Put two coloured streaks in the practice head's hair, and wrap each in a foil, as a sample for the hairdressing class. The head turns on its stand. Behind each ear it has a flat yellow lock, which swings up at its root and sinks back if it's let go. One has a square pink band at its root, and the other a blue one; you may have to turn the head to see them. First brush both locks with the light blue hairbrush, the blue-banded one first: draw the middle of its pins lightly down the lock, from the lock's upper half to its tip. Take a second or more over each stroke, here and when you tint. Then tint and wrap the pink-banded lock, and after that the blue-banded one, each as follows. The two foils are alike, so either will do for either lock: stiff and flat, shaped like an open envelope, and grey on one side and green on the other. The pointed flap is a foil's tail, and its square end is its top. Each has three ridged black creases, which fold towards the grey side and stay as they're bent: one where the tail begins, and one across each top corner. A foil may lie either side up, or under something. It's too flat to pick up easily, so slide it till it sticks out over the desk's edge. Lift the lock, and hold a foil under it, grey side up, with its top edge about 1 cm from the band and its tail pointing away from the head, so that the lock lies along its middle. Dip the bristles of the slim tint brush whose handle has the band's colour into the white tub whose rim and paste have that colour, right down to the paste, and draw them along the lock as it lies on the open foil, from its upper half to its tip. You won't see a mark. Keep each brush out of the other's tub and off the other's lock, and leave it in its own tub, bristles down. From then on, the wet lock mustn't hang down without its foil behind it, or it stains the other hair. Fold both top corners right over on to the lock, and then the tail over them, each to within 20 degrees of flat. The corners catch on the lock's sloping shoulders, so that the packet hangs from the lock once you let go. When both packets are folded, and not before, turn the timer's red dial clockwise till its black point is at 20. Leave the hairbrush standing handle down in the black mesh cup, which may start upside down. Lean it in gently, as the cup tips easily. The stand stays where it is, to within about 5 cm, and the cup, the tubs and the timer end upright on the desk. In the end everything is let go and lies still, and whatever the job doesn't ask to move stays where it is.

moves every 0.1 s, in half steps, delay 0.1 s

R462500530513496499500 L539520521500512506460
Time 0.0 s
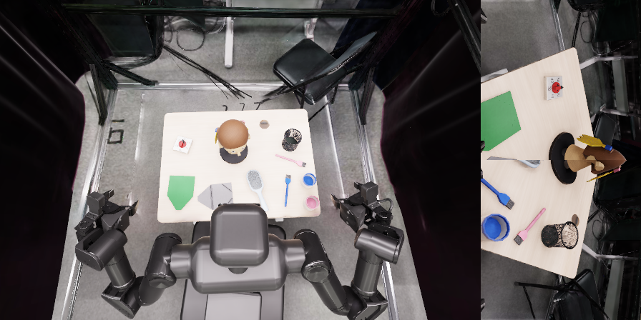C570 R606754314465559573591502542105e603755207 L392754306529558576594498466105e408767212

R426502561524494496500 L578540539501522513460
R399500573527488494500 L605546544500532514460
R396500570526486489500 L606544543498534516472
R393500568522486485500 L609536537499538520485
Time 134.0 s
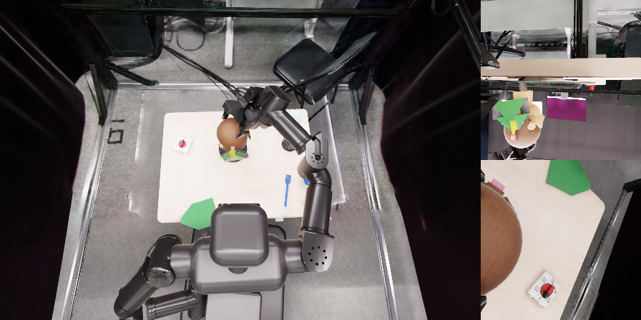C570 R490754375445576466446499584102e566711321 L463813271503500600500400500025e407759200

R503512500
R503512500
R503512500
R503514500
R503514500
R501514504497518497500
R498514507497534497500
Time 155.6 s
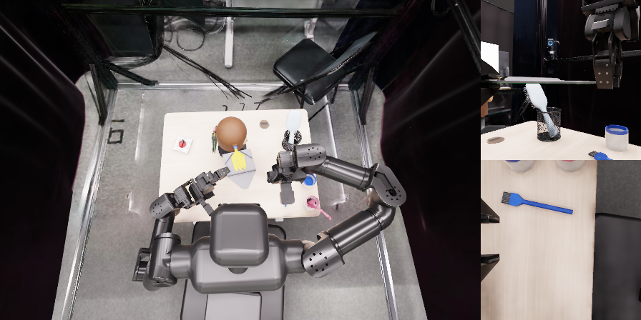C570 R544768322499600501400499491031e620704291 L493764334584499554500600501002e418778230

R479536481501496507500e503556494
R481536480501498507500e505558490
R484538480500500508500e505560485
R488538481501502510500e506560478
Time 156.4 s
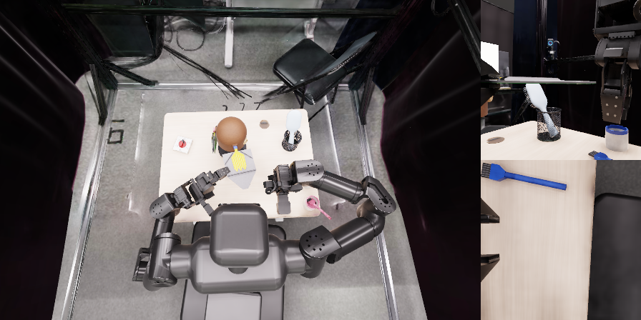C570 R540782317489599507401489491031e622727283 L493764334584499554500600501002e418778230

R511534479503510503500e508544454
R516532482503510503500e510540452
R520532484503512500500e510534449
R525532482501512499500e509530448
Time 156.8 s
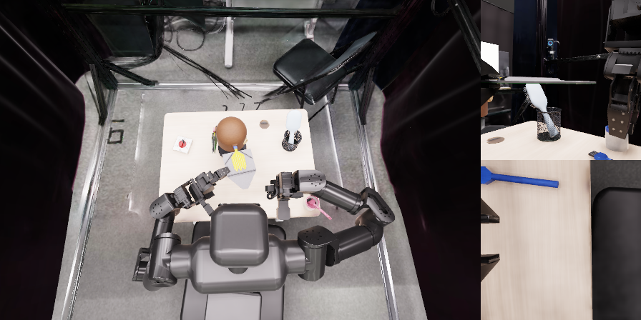C570 R542788315488599511401488497031e624734275 L493764334584499554500600501002e418778230

R529528481503512497500e510524447
R533526483504514496500e510516447
R535526481503512494500e510512449
R535524481502510493500e508508454
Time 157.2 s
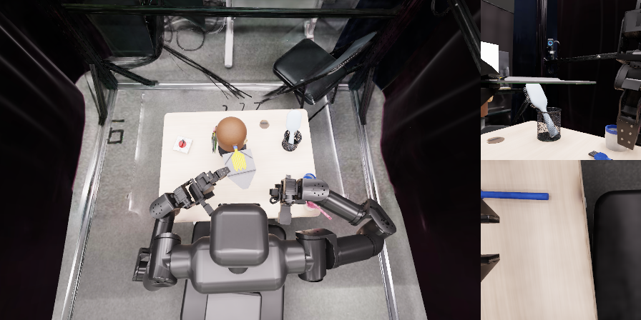C570 R549794312493598517401491507031e626738264 L493764334584499554500600501002e418778230

R536520483502510493500e508504456
R534516484503510494500e508500456
R533514483502510493500e508498462
R529514484502508493500e507498469
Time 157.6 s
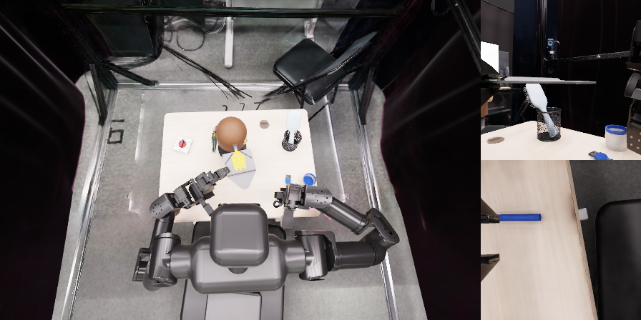C570 R556797310498598519401496513031e627739257 L493764334584499554500600501002e418778230

R524510488502504493500e505496473
R520508489502504496500e503496480
R514504492e503496483
R507502493500502497500e503498492
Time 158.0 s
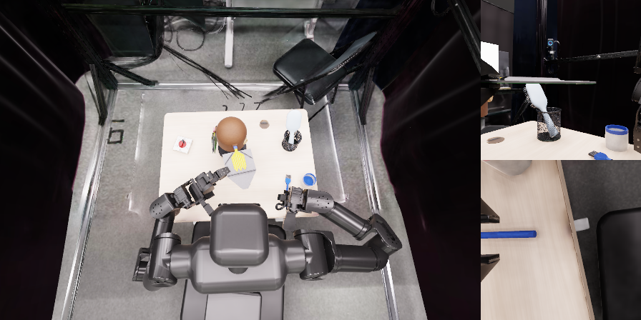C570 R560799308503598521401499516031e628739253 L493764334584499554500600501002e418778230

R503502497e501500499
hold
hold
hold
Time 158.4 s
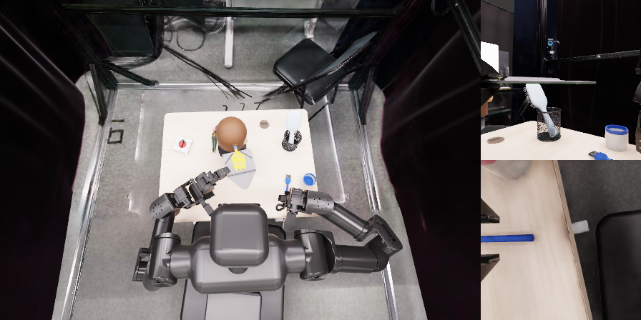C570 R561799308504598520401500517031e628739252 L493764334584499554500600501002e418778230

hold
R501526501500498500500
R504556502500496500500
R504558499
R503548497496498501500
R501536501
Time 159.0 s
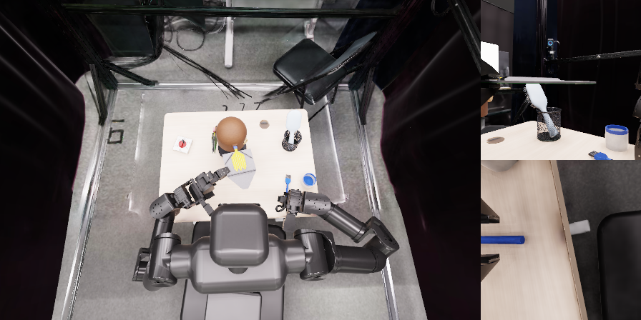C570 R561808308503598521401500515031e627742251 L493764334584499554500600501002e418778230

R504532504
R501518504500500500470
R500506500500500500470
R500500500500500500481
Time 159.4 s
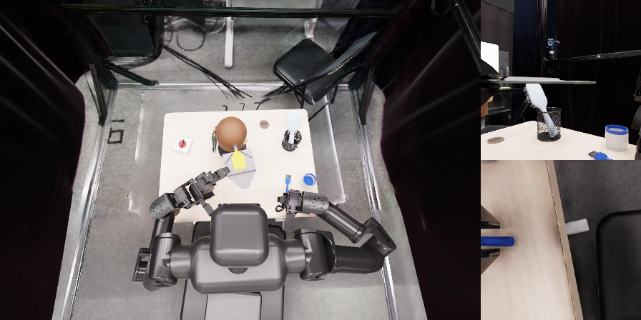C570 R562812309503598520401500514014e625744250 L493764334584499554500600501002e418778230

R500502500500500500492
R500500500500500500492
R499500499500500500492
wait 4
R500500500500502500514
R500500500500502500506
hold
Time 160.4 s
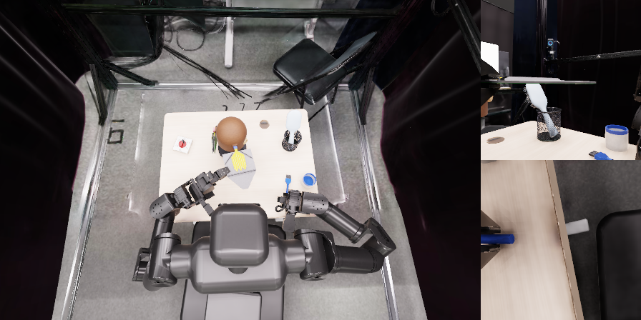C570 R562813309503598521401500515013e625744250 L493764334584499554500600501002e418778230

hold
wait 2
R500502500493500501500
R500506500486500502500
R503506503484500501500
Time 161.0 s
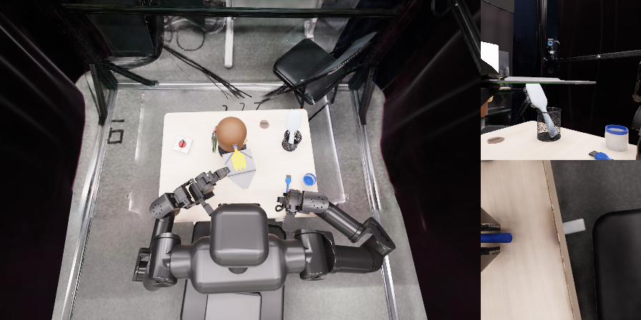C570 R562813308502599517401500515015e625745251 L493764334584499554500600501002e418778230

R501506504484500501500
R501504504491502503485
R501502504499502501485
R504502502499500499492
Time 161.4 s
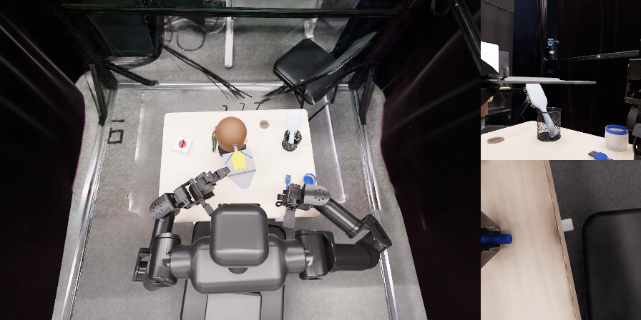C570 R561813309501600509401499515009e623747254 L493764334584499554500600501002e418778230

R504502502499500499492
R503502500500500500492
hold
hold
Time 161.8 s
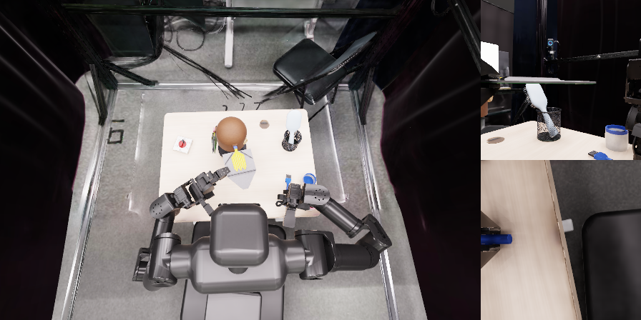C570 R562813309501600509401500515009e624747254 L493764334584499554500600501002e418778230

hold
hold
R500474500
R500444500
R496428507501502501492
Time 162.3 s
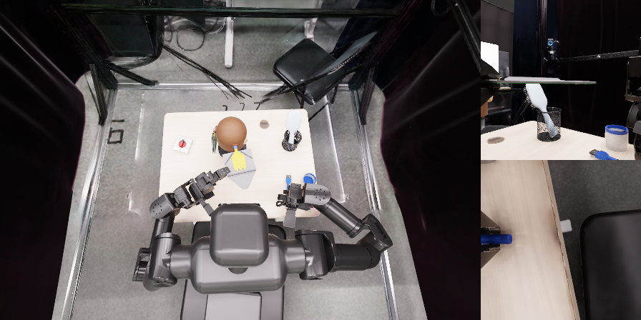C570 R562810308501600508401500515009e624745255 L493764334584499554500600501002e418778230

R494428508501504504492
R470428517495514515492e512470524
R448426527491524525492e503484533
R438426536488530534492
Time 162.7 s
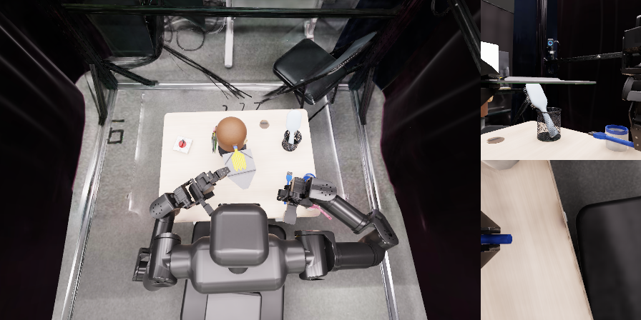C570 R557796309493600504403493524009e626741258 L493764334584499554500600501002e418778230

R434426540486536538492
R443432548486538541492
R452436548485538542492e498496513
R466440548483540541492e504490507
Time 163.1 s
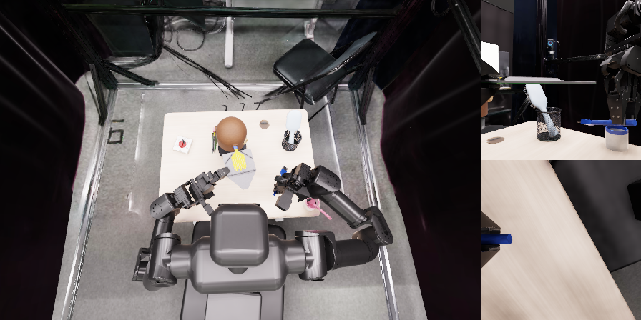C570 R543782317465594497418471549009e624744261 L493764334584499554500600501002e418778230

R479444547483538538492
R487450545482538539492
R496454545482538539492
R509460544482540539492
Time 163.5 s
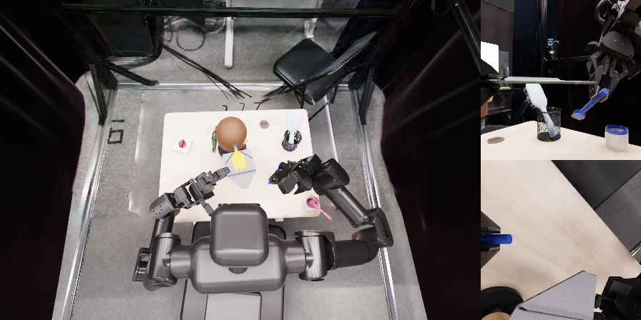C570 R538770326439579499446459573009e623745260 L493764334584499554500600501002e418778230

R519466540483540541492
R536472535480538540492
R547478530480538540492
R563484526480540540492
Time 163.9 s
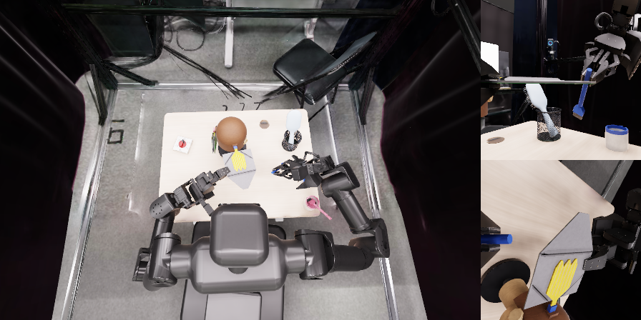C570 R543762334417555511485459590009e621751251 L493764334584499554500600501002e418778230

R573488519480540540492
R586492515480542540492
R593494511480542540492
R602502503482538539492
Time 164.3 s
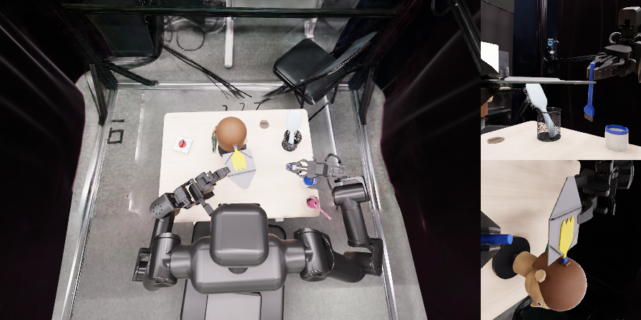C570 R557759337410535527517471594009e616757239 L493764334584499554500600501002e418778230

R608506495483536538492
R602510489485532531492
R591510486488526525492
R585510486489524524492
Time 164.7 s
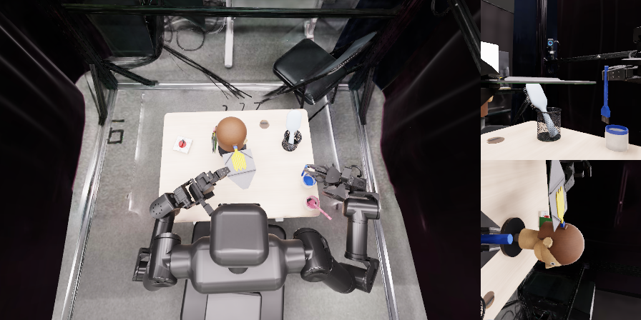C570 R576760335412517544543489590009e609762228 L493764334584499554500600501002e418778230

R585510486489524524492
R553506492493514513492
R520504498497504503492
hold
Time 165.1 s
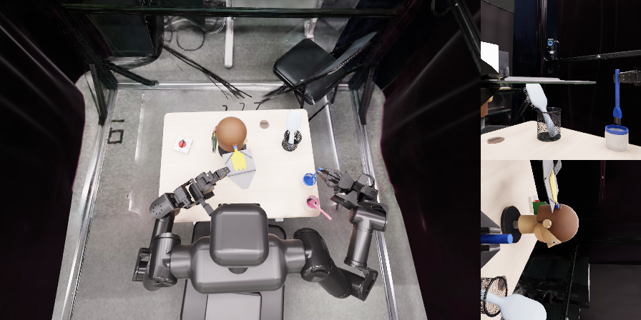C570 R589762333416510554554500584009e606763223 L493764334584499554500600501002e418778230

hold
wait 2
R494514503503500503492
R489532505505500506492
R490542504
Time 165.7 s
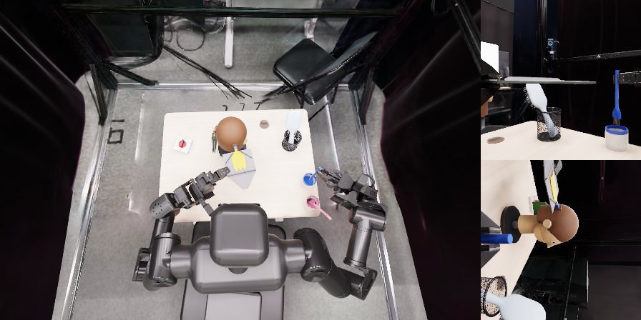C570 R588764334416507554554499584009e605764224 L493764334584499554500600501002e418778230

R497540503
R499536501
R500538500
R500522500
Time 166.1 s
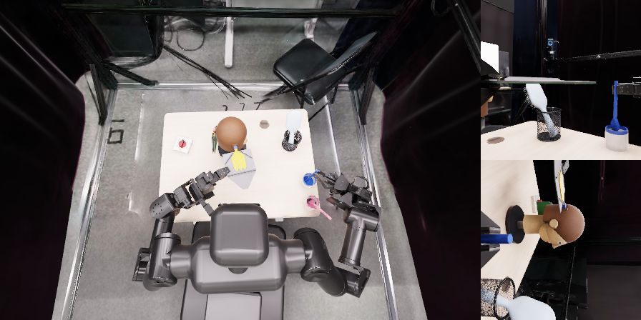C570 R588771334416506554554499584009e602766225 L493764334584499554500600501002e418778230

R500508503
hold
hold
R500502500
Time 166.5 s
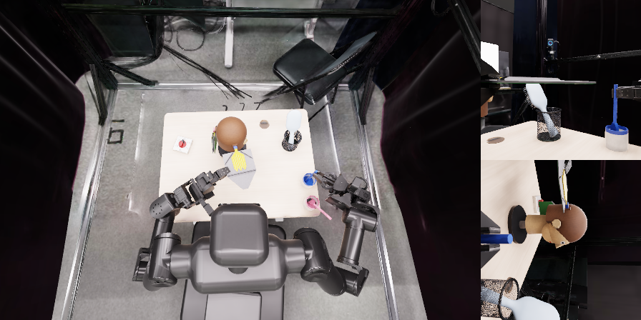C570 R587773334416506554554500584009e601767225 L493764334584499554500600501002e418778230

R500506500
R500506500
R500506500
R500506500
R499506499
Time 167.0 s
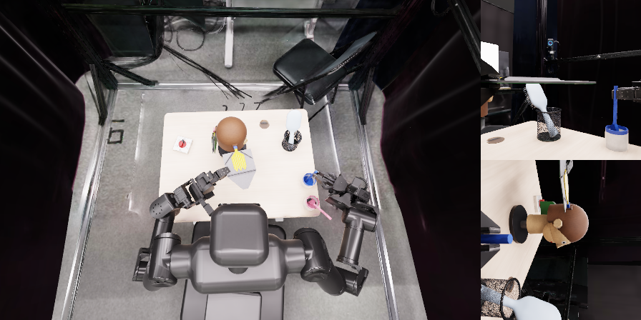C570 R588774334416506554554500584009e601767226 L493764334584499554500600501002e418778230

R499506499
R500506500
R500508500
R500508500
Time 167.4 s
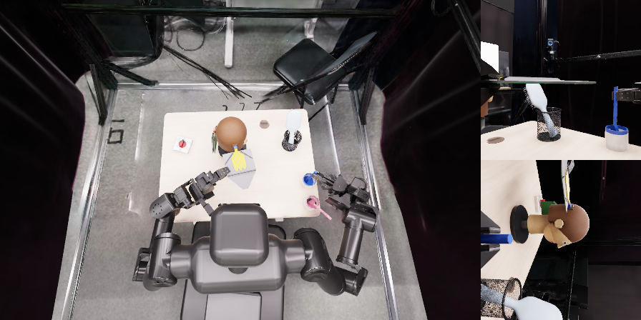C570 R588775334416506554554499584009e601767226 L493764334584499554500600501002e418778230

R500500500
hold
hold
hold
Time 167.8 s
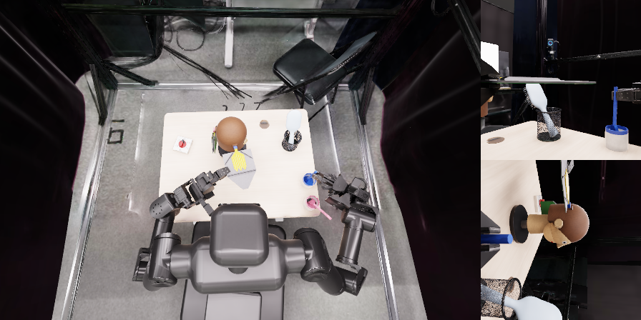C570 R588775334416506554554499584009e601767226 L493764334584499554500600501002e418778230

hold
R500466500
R500432500
R490412498506496497492
R480412499506494497492
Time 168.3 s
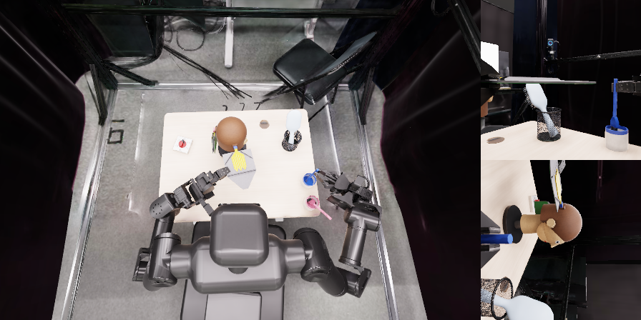C570 R587766334416506554554500584009e603765225 L493764334584499554500600501002e418778230

R459408503504490499492
R442404502506486497492
R429404504509484497492
R425406505510482496492
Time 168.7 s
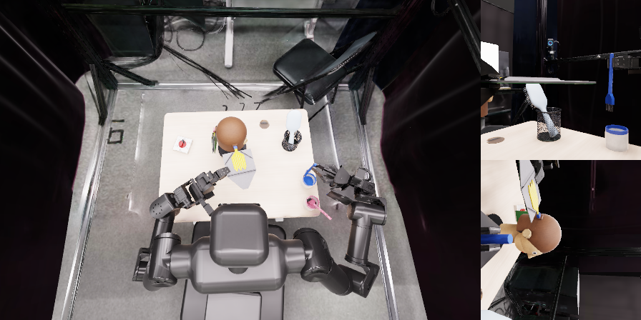C570 R577746335412505547547497588009e609762228 L493764334584499554500600501002e418778230

R421408506510480496492
R418410506509480497492
R412416506510480499492
R406420506511478498492
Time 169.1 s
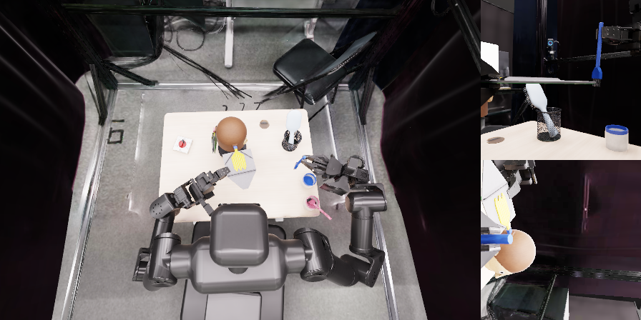C570 R562731336407504537536493593009e614759237 L493764334584499554500600501002e418778230

R401428505511476498492
R398434505513476496492
R391450507511474498492
R385458506511472498492
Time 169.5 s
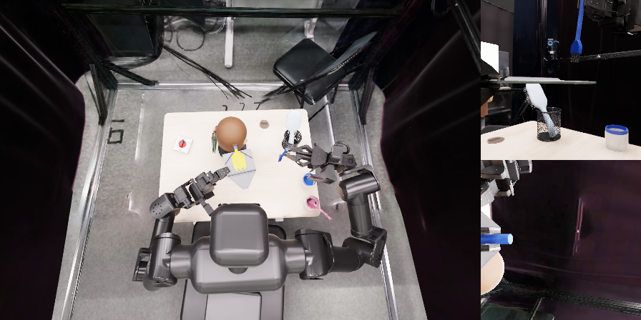C570 R543718338403504522521486597009e618755254 L493764334584499554500600501002e418778230

R384478508511472498492
R384490508513472496492
R382506509511472498492
R384514508510472499492
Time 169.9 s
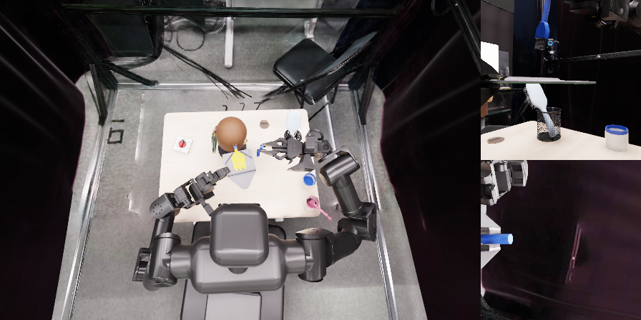C570 R520715340400505504503478598009e613753273 L493764334584499554500600501002e418778230

R405526504507476499492
R426530503506482500492
R462530503503490500492
R487528501
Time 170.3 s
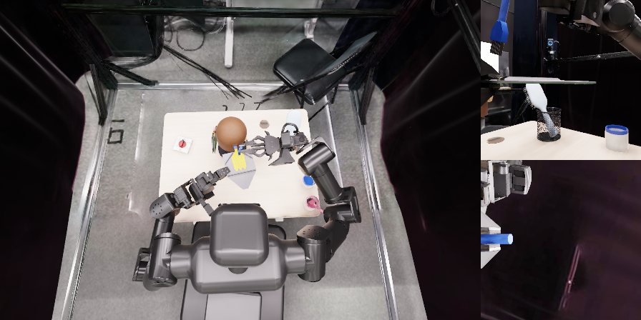C570 R502722341401507489487473595009e603756285 L493764334584499554500600501002e418778230

R500526503
R499528501
R499518501
R500506500
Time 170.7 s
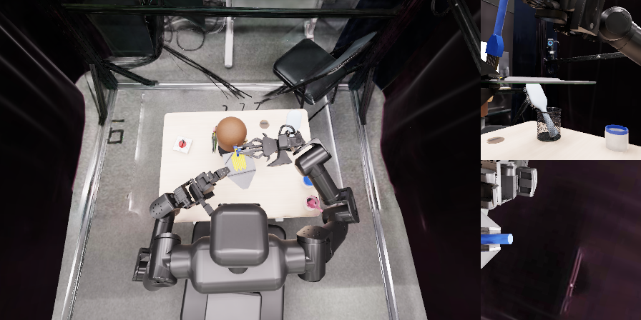C570 R502726341401507489487473595009e602757284 L493764334584499554500600501002e418778230

hold
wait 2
R500502500
R499504501
R498506504
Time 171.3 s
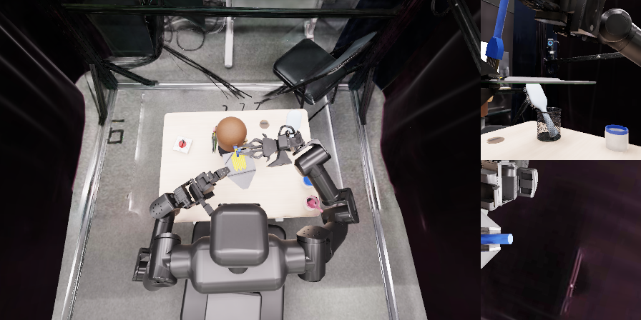C570 R502727341401507489487473595009e602758284 L493764334584499554500600501002e418778230

R499504501
R499504501
R499506501
R500508503
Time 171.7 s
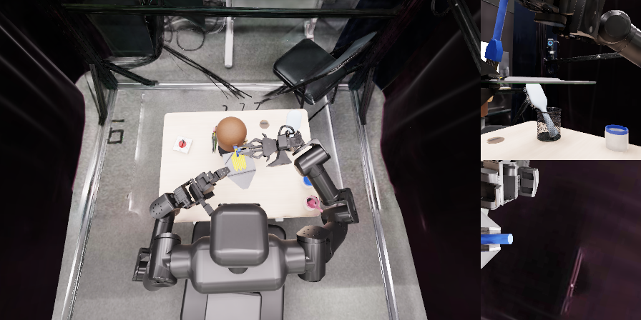C570 R502728342401507489487473595009e602758284 L493764334584499554500600501002e418778230

R499506501
R499504501
R499506501
R500506503499502501492
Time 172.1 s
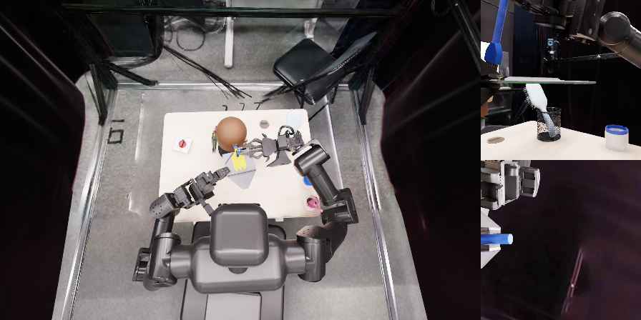C570 R502728342401507489487473595009e602758283 L493764334584499554500600501002e418778230

R500506503
R500500500
hold
hold
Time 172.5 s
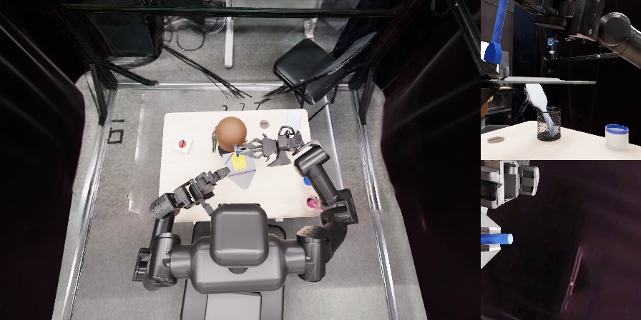C570 R502728342401506489488473596009e601759283 L493764334584500554500600501002e418778230

hold
hold
R503502492
R505502482
R506502478
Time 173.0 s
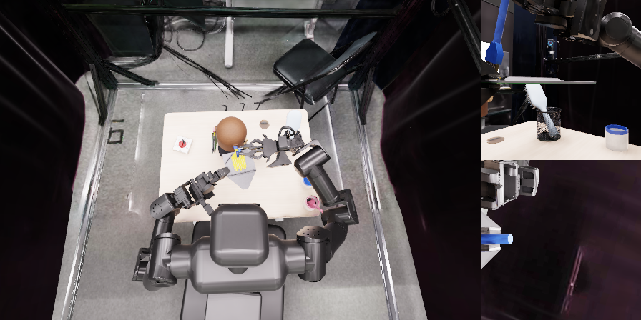C570 R502728341401506490488473596009e602759282 L493764334584499554500600501002e418778230

R505506476
R505508476
R505508476
R505508476
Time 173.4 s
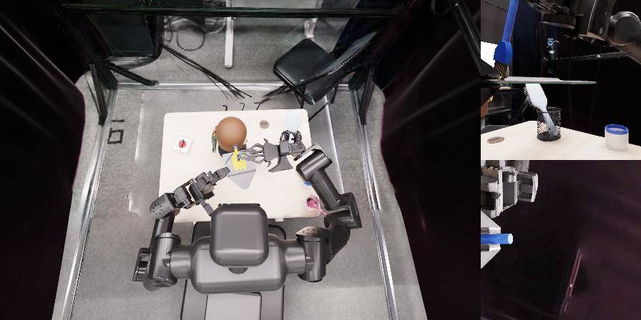C570 R503728336401506490489473596009e605759279 L493764334584500554500600501002e418778230

R505506476
R505506476
R505506476
R505506476
